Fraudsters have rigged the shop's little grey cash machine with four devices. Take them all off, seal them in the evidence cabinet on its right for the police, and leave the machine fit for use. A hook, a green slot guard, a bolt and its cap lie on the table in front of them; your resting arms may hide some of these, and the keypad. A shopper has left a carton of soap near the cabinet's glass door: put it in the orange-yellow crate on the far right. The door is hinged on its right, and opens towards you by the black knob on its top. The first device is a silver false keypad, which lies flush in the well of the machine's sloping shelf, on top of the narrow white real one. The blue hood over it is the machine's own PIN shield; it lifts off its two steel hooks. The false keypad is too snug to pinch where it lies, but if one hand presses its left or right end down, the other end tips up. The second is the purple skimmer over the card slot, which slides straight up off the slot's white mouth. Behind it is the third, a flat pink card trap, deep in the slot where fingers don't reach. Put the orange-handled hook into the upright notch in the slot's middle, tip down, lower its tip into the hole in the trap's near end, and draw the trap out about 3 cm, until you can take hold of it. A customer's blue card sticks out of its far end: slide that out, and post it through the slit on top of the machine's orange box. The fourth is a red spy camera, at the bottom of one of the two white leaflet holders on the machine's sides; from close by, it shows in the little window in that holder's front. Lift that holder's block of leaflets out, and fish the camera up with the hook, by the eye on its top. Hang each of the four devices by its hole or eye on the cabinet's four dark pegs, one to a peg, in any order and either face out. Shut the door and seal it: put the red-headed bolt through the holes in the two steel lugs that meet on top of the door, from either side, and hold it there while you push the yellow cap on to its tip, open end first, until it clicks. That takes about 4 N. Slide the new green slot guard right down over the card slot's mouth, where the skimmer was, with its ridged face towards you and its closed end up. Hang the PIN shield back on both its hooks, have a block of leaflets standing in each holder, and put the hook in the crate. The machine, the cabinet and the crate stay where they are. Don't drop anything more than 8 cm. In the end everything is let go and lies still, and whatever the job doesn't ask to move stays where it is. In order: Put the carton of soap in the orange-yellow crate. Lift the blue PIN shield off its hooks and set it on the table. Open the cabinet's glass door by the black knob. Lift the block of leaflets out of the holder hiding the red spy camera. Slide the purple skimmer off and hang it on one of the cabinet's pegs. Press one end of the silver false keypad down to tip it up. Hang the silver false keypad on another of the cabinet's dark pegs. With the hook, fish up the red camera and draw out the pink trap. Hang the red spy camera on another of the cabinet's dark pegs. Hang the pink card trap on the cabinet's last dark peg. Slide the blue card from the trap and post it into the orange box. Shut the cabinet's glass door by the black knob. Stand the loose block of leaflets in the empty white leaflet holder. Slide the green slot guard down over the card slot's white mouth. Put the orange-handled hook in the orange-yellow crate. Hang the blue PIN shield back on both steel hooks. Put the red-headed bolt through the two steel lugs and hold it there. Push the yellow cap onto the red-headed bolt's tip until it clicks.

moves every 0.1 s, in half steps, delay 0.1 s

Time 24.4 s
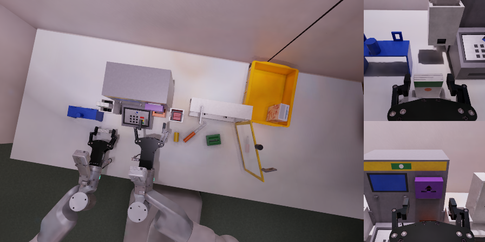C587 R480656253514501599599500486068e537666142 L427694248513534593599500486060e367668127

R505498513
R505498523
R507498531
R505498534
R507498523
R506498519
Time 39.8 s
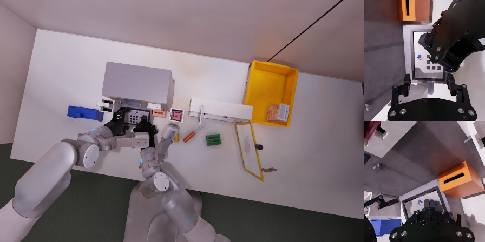C587 R467686260478548585571567480000e532666142 L452682258520591536488539409060e387621174

R496514503e513488512
R504510507
R501508506
R500506502
hold
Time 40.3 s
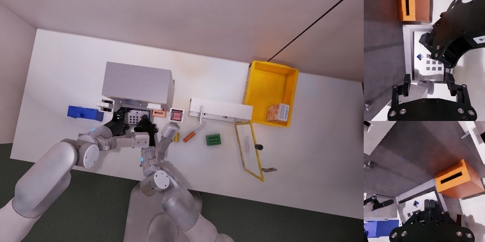C587 R467689260478548585571567480000e533665144 L452682258520591536488539409060e387621174

hold
hold
L498510502499502496500
L499518506498502492500
L498520509499500494500
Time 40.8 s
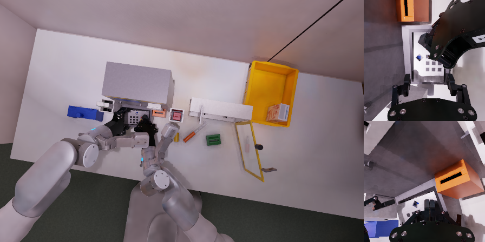C587 R467689260478548585571567480000e533665144 L452683258521591536488539409060e387621174

L501516506
L503512505
L505512505
L503508504
L503508504
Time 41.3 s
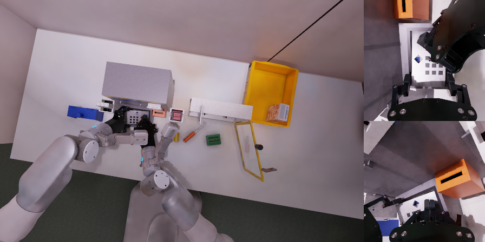C587 R467689260478548585571567480000e533665144 L451688259523591535489539408060e387624174

L503510505
L505508503
L504504501
hold
hold
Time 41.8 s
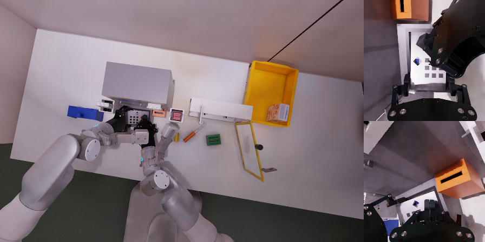C587 R467689260478548585571567480000e533665144 L452690260523591535489539408060e388625174

hold
L502498502502500500486
L500498502502500500486
L500500500500500500490
L500500500500500498491
L500500500500500498491
hold
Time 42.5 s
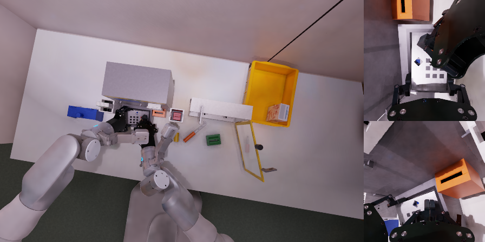C587 R467689260478548585571567480000e533665143 L452689260523590536489539409056e388625174

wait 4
R502492491
R504484481
R514470458
R520462439
R533458424502498498500e566512472
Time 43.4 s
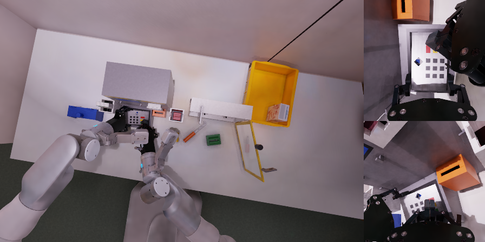C587 R468685254478548585571567480000e538666141 L452690260524590536489539409056e388625174

R546454415501498496500e575508468
R576464435503492483500 L499490496
R595472458503486475500 L499482494
R619476475504488471500 L501470485
R618472478504486471500 L502462481
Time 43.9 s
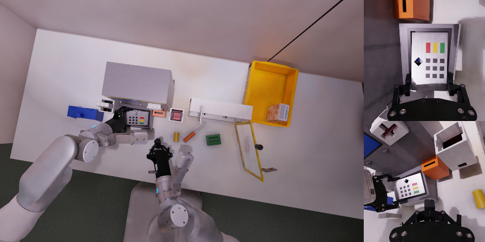C587 R484677237478551583581557487000e558666133 L451687259524590536489539409056e387624173

R618472478504486471500 L517456454502502500490
R618470478506486470500e586462450 L529452431506502499490
R618472478506486470500e580458444 L565462440525506495490
R617476476505486473500 L592476462545508489490e481526488
R617476476504486471500 L610498467550510486490
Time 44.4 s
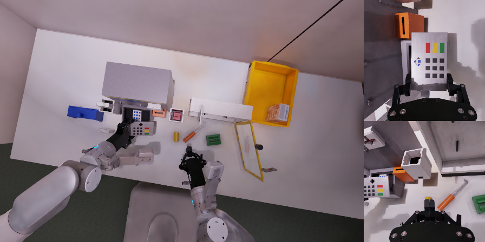C587 R512671231479554581594534502000e580656122 L461677249527584547490552415056e381624170

R617472476504486469500 L611506475552510485490
R614472476504488471500 L618510478552512485490
R614472478505488473500 L620512477552512485490
R594476480503490477500 L617514476552512485490
R580478483504494479500 L617520474552512487490
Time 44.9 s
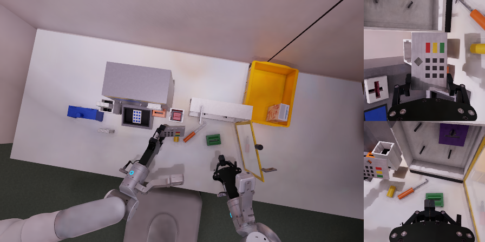C587 R538666224481557580598510516000e594641107 L489674246541544579494588454056e387640170

R551486489503494485500 L613522483551510487490
R533488493502496491500 L610522489546510486490
R518492498 L573524518527506492490
R510494500 L539528541510502498490
R504494501 L513508544
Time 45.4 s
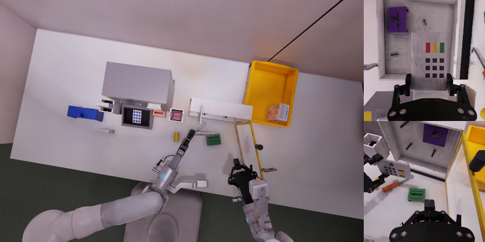C587 R548665222483558580598501520000e598635100 L513678247550508586502599489056e405657167

R502494502 L508502527
R502494502 L503496514
R502494502 L503494505
R502496502 L502494502
L502494500
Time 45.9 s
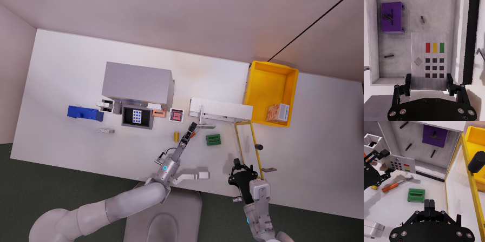C587 R548664222483557580598501520000e598635100 L514680252550507586502600491056e409657168

L502494500
L502494500
L502494500
L502496500
hold
hold
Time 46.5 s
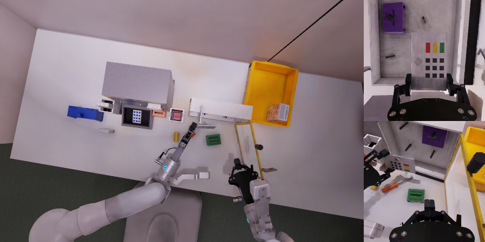C587 R548664222483557580598500520000e598634100 L514679252550507586502600491056e409657168

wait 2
L503502514
L503504526502496502490
L503506536502494502490
L505508536502494502490
L501506524
L501506514
